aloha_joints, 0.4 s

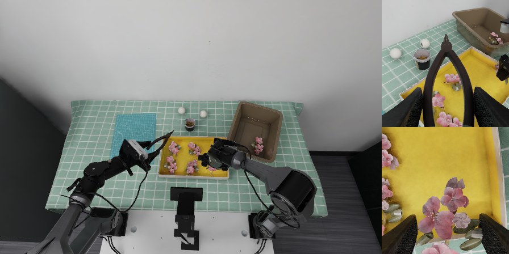R joints 46 91 -54 -10 52 63, 225 -114 87, 14 -4 -99, -21 -98 0, 60. L joints -3 52 -25 -83 41 96, 235 136 228, 63 -67 -41, -71 -70 6, 49. Camera -91 -25 926, 52 2 -86, 2 -100 -1
[-0.057, 0.903, -0.429, -1.450, 0.713, 1.672, 0.49, 0.810, 1.592, -0.939, -0.180, 0.911, 1.103, 0.60]

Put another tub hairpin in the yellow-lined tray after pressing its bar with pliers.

[-0.057, 0.902, -0.429, -1.450, 0.713, 1.671, 0.30, 0.827, 1.706, -0.891, -0.345, 0.735, 1.275, 0.46]
